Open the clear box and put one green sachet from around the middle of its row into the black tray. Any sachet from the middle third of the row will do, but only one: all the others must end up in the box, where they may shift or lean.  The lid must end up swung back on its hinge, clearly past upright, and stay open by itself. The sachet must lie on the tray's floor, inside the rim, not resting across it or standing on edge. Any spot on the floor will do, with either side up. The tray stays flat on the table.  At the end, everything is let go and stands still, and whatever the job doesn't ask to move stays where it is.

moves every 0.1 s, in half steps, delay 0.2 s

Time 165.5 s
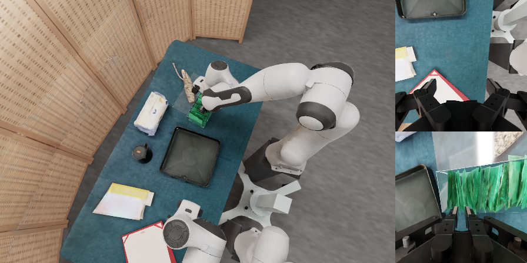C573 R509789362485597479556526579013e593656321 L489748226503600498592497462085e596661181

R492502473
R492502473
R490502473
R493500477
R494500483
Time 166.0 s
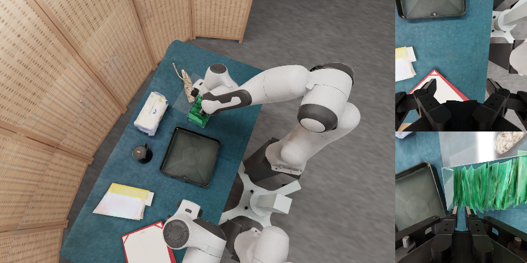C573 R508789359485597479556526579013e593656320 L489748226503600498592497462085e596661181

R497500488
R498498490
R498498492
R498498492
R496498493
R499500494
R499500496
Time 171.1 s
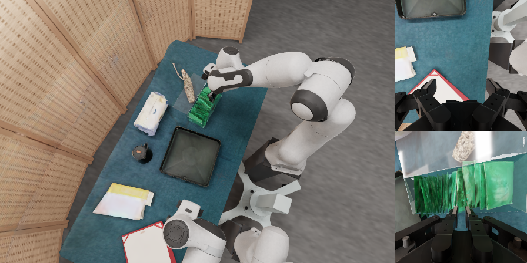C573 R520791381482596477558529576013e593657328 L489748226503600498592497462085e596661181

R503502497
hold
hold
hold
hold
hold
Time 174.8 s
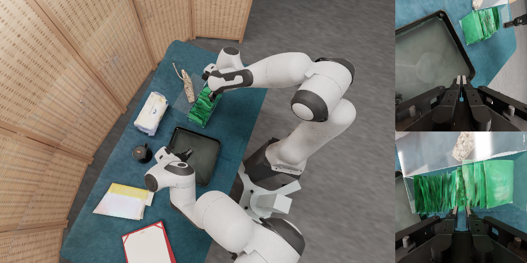C573 R520791381482596477559529576013e593657327 L492777307539577550563438547001e541658213

L491540598506466480499
L489536592506468482499
L490542594506470482499
L490548596506470482499
L491542580505476485499
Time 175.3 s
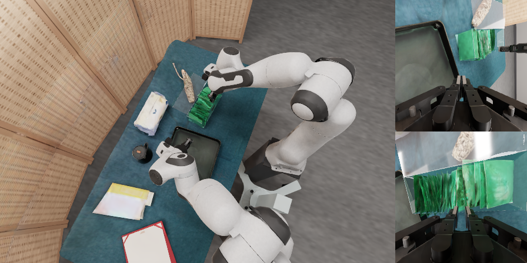C573 R520791381482596477559529576013e593657327 L492782322537570561545429555001e533663220

L492550577503478487499
L494556575501480487499
L495564573502482491499
L501572569501486494499
L503574563502492498499
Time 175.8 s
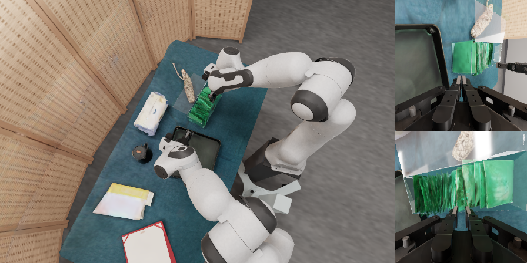C573 R520791381482596477559529576013e593657327 L492789334534565568531424557001e527669227

L502574559
L497554544
L497544542
L499534543
L503526544
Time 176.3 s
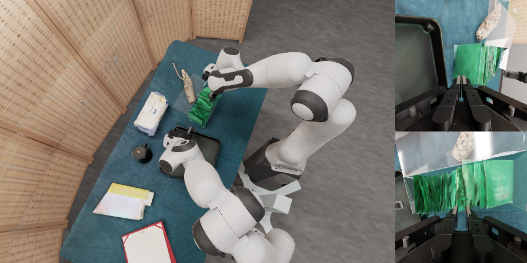C573 R520791381482596477559529576013e593657327 L495800342534564569526424559001e522677235

L506522546
L504518536
L501514533
L500512529
L497512523
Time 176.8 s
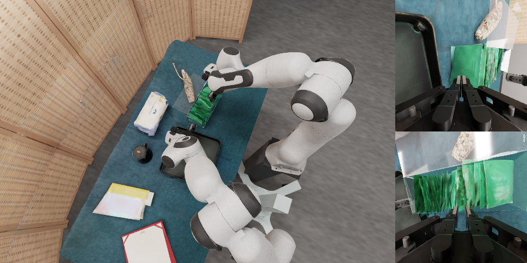C573 R520791381482596477559529576013e593657327 L497802347533564569527423558001e520680238

L499512525
L499512525
L502512528
L502510530
L502510526
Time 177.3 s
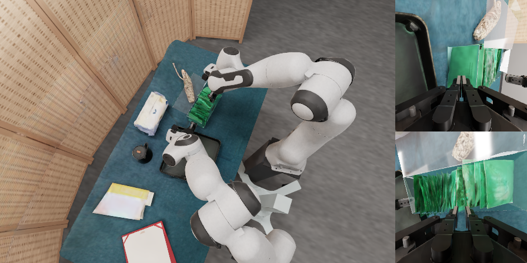C573 R520791381482596477559529576013e593657327 L498802350533564569527423558001e521681239

L498512521
L495512515
L495512513
L495510513
L495510513
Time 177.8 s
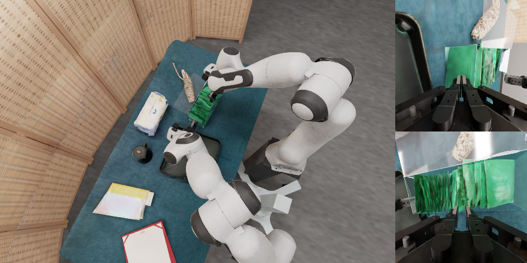C573 R520791381482596477559529576013e593657327 L498803351533564569528423557001e521682240

L496510511
L500508508
L499504506
hold
hold
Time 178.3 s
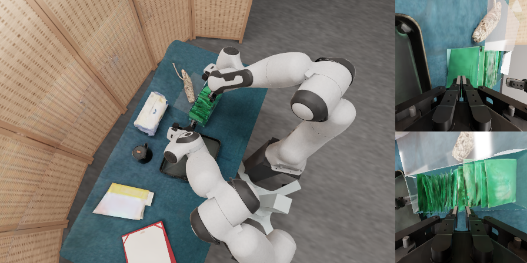C573 R520791381482596477559529576013e593657327 L498804353532564570527423558001e520683241

hold
hold
L501498496
R485500495500500500540 L501498496
R469500490500500500540 L501498496
R456502487500500500538 L501498496
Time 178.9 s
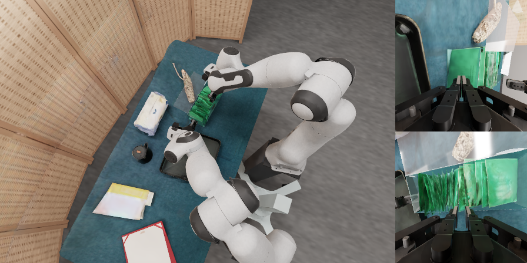C573 R520791381482596477559529576015e593657327 L498804353532564570527423558001e520683241

R448502487500502500529 L501498496
R444504488498502500519 L501498496
R446504489498502500510 L501498496
R458504495 L501498496
R463508498 L501498496
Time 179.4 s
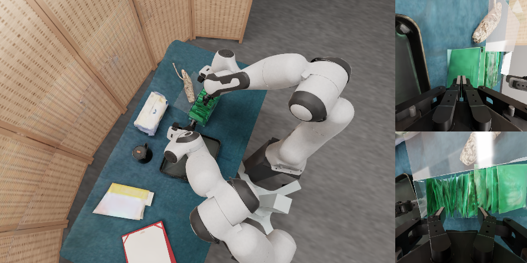C573 R514792378482596477558529576055e591658328 L498804353532564570527423558001e520683241

R469508499 L501498496
R471510498 L501498496
R475508499 L501498496
R475508499 L501498496
R477510499 L501498496
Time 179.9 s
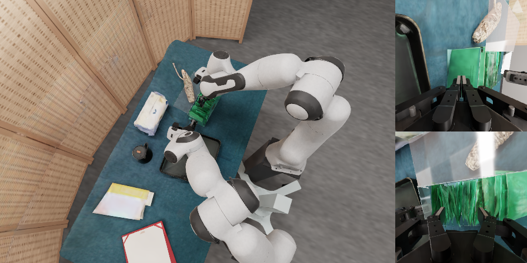C573 R509793377482596477558529576055e588659329 L498804353532564570527423558001e520683241

R475512497
R477510499
R481506498
R485502499
R488500501
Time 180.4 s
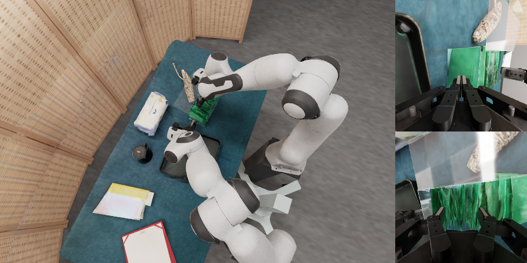C573 R507795376482596477558529576055e586660331 L498804353532564570527423558001e520683241

R488498501
R488498501
R490498500
R494500501
hold
hold
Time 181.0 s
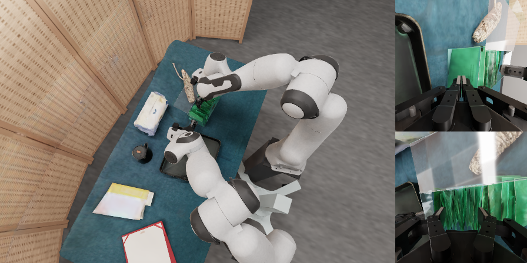C573 R506795376482596477559529575055e585660331 L498804353532564570527423558001e520683241

hold
hold
hold
hold
hold
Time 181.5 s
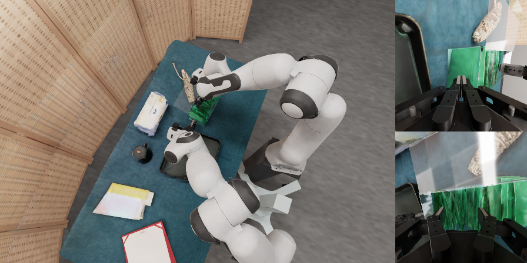C573 R506795377482596477559529575055e585661331 L498804353532564570527423558001e520683241

R499502494
R498504492
R498508492
R499512494
R499514496
R499516496
R500516498
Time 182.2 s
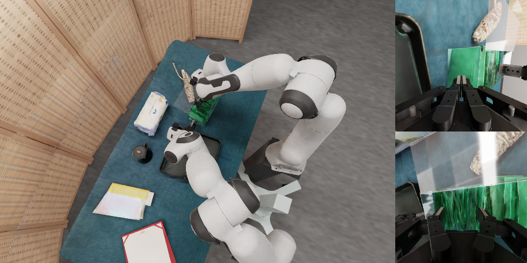C573 R505796376482595476559530575055e584661331 L498804353532564570527423558001e520683241

R499518496
R500500500
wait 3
R500494500
R502486500
R498484492
R495482487
R497482486
R496486482
R498488482
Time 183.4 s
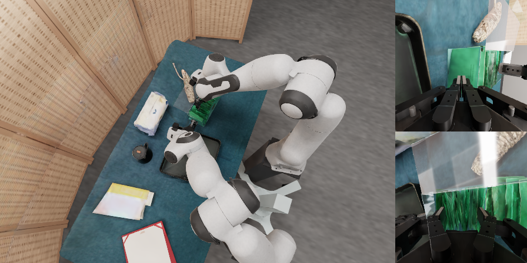C573 R504796375482595476559530575055e584661331 L498804353532564570527423558001e520683241

R498492480
R500492482
R501494485
R503498487
R506498490
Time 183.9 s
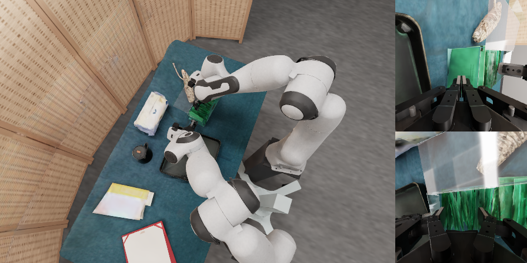C573 R503795373482595476558530575055e584661330 L498804353532564570527423558001e520683241

R507498492
R507498492
R507498492
R507498492
R507496494
R506494499
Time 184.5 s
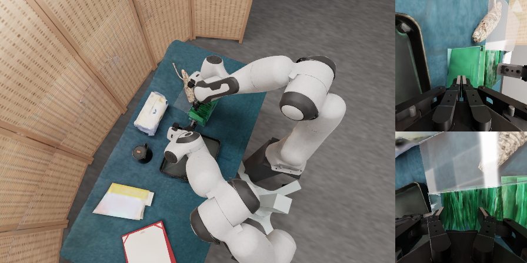C573 R502795372482595476559530575055e584661330 L498804353532564570527423558001e520683241

R504494501
R503496503
R503498503
hold
hold
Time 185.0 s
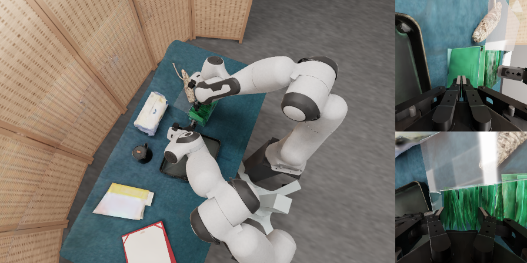C573 R503795371482596477559530575055e585660329 L498804353532564570527423558001e520683241

R500506498
R498510498
R498512498
R496514499
R496514501
R496516501
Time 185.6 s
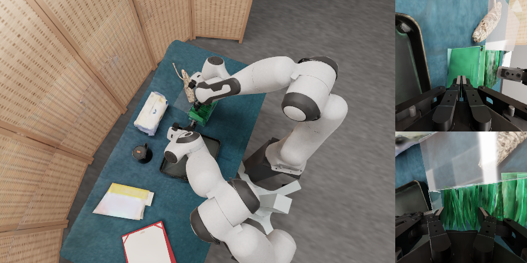C573 R503795371482596477559530575055e585660329 L498804353532564570527423558001e520683241

R495518503
R495518503
R493520504
R493520504
R493520504
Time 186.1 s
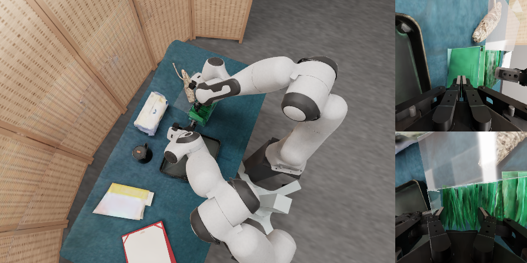C573 R504796371482596477559529575055e585660329 L498804353532564570527423558001e520683241

R493520504
R493518504
R493518504
R500500500
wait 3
R500502500
R500506500
R498506498
R497508497
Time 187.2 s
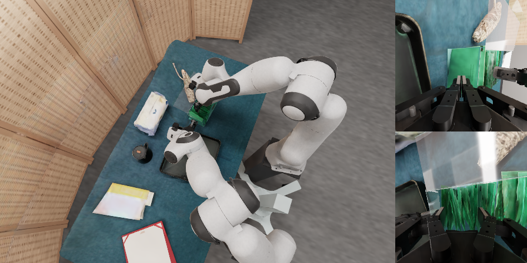C573 R504797371482596477559529575055e584660330 L498804353532564570527423558001e520683241

R496508491
R493508487
R490506482
R489506480
R490506482
R489504480
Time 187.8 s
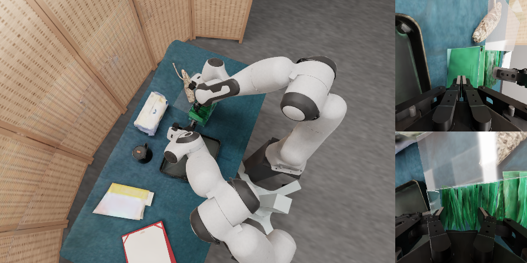C573 R503797370482596477559530575055e584660330 L498804353532564570527423558001e520683241

R489504476
R489504478
R488502474
R488502472
R488502472
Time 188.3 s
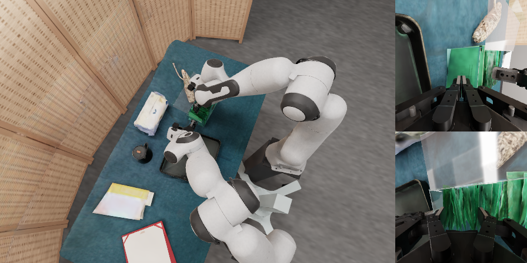C573 R502796369482595477558530576055e584660329 L498804353532564570527423558001e520683241

R488502472
R491504475
R493504479
R496506482
R497506484
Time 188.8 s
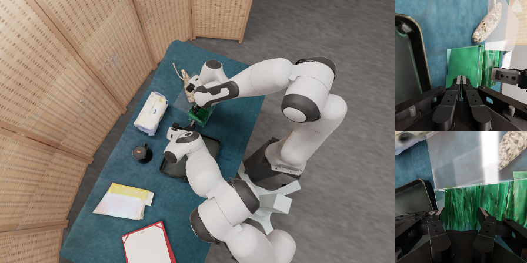C573 R501796367481595477558530576055e584660329 L498804353532564570527423558001e520683241

R497506484
R497506484
R497506484
R499506486
R499506488
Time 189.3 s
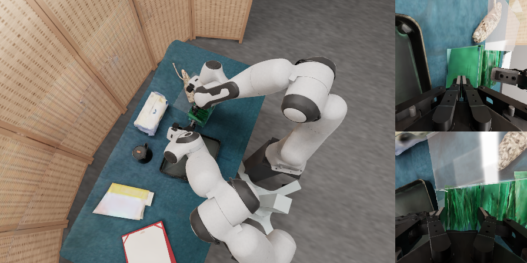C573 R501796367481595477558530576055e584660329 L498804353532564570527423558001e520683241

R499506488
R499506488
R497506484
R496504480
R493504477
R493504475
R492504473
R489504470
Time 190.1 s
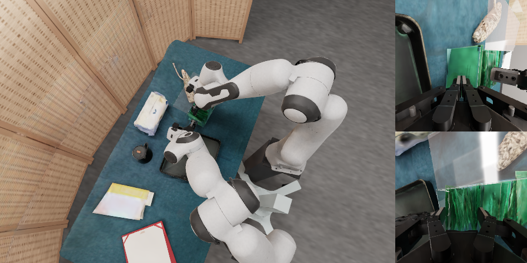C573 R501796366481596477559529576055e584660328 L498804353532564570527423558001e520683241

R489504470
R489504470
R492504473
R492504473
R492504473
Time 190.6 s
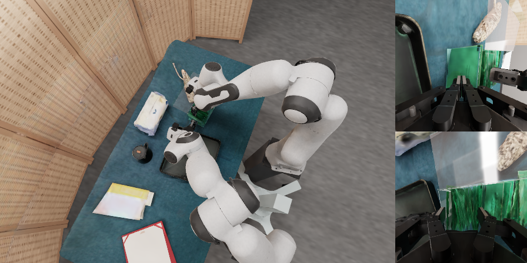C573 R500796365481596478559529576055e584660328 L498804353532564570527423558001e520683241

R494504473
R495504475
R495504475
R495504477
R495504477
R496504480
R497504484
R497502486
R498502490
R500500492
R500500492
R500498492
R501496494
R501492494
R501490494
R501486494
R501482494
R501480494
R503476493
R503478493
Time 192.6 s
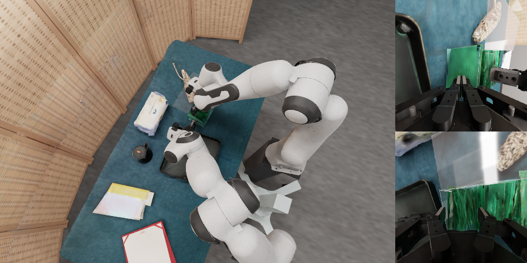C573 R500795365481596478559529575055e584660328 L498804353532564570527423558001e520683241

R503480493
R503482493 L496500499
R503482493 L496500499
R503482493
R503482493
R503484495
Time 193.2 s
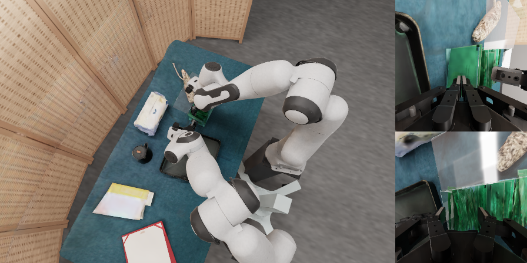C573 R499795365481596478559529575055e585659327 L498804353532564570527423558001e520683241

R503488495
R502494498
hold
R500504502
R498506502
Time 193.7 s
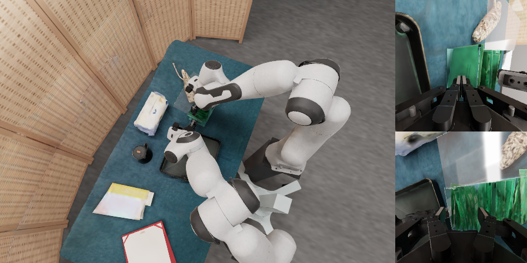C573 R500792364481595477559530575055e586659326 L498804353532564570527423558001e520683241

R498506502
R498506502
R497506503
R497506505
R497506505
R497504505
R497504505
R497502505
R499500504
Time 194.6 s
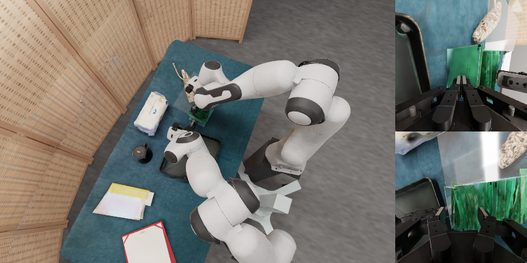C573 R500792364482595476559530575055e586659326 L498804353532564570527423558001e520683241

R499500504
hold
hold
R503494514509494494500
R505488523514488491500
R505486525518486488462
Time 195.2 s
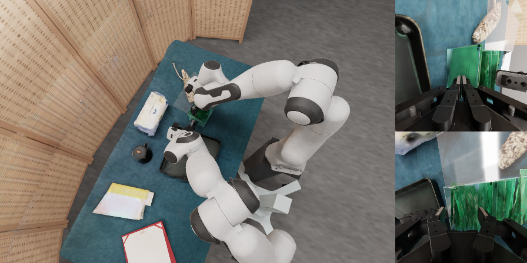C573 R500793364483596477559529576055e586659326 L498804353532564570527423558001e520683241

R503486522518486488462
R506488517514488489466
R505494515516486488477
R503498516519482486486
R504500509514486489500
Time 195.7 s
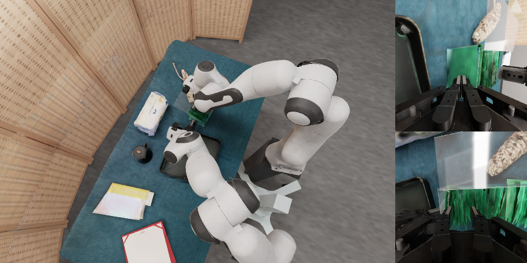C573 R500791368491599487553516583025e585659326 L498804353532564570527423558001e520683241

R501500504507492494500
hold
R505500505
R505500505
R505500505
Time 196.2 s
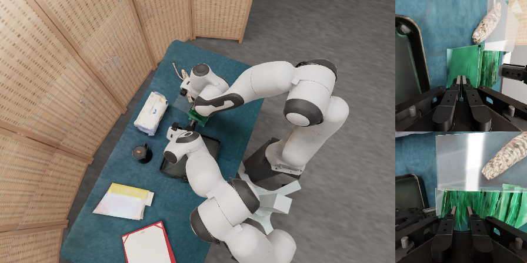C573 R500791369496600494547508588017e585659326 L498804353532564570527423558001e520683241

R505500503
R502498502
hold
hold
hold
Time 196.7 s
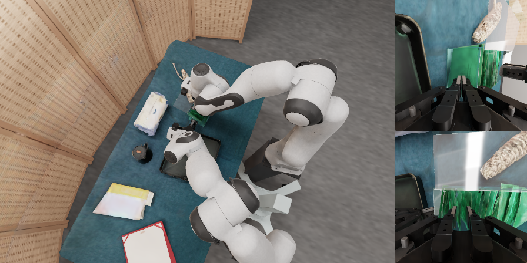C573 R500791370496600494547507588017e585659326 L498804353532564570527423558001e520683241

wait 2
R502500508490498492494
R501500516478496484494
R496500528469494480500
R489504533465492481500
R483508526471494488500
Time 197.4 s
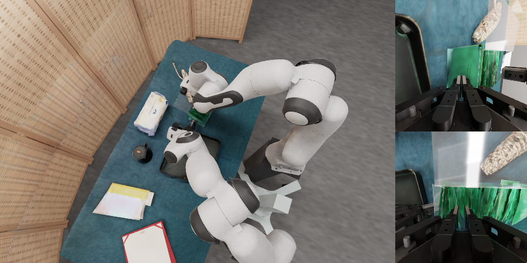C573 R502790370503599489547509588011e583660327 L498804353532564570527423558001e520683241

R478512519474496491500
R478512511474496491500
R478508505476496493500
R478508505478496494500
R479510507481498498500
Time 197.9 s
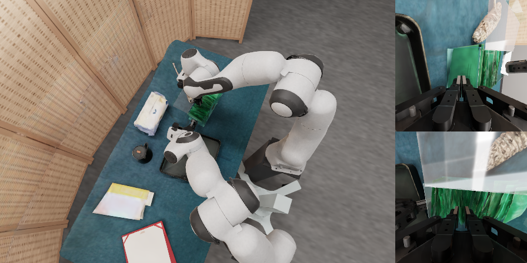C573 R503791376515595474546517587011e577665335 L498804353532564570527423558001e520683241

R478512503484500501500
R480514500488500503500
R483510498491500504500
R484504493493500506500
R486500493493500506500
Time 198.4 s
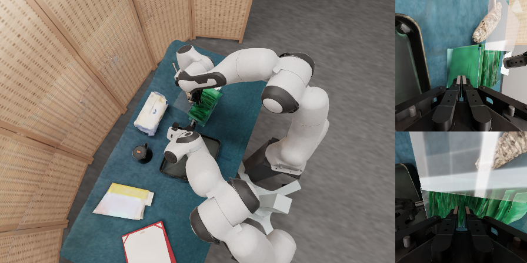C573 R502792378519593468545520587011e573669339 L498804353532564570527423558001e520683241

R486498493493500506500
R488498492493500506500
R490500494495500505500
R493502495
R498502498
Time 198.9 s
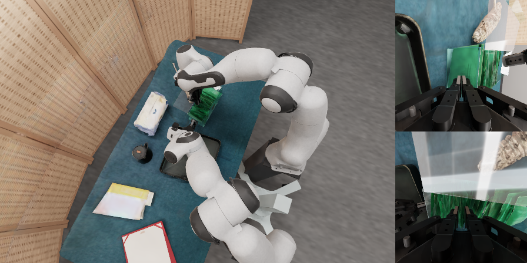C573 R500793377518592466545523587011e572670340 L498804353532564570527423558001e520683241

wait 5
R496504499
R493510497
R493514495
R492518493
R492518493
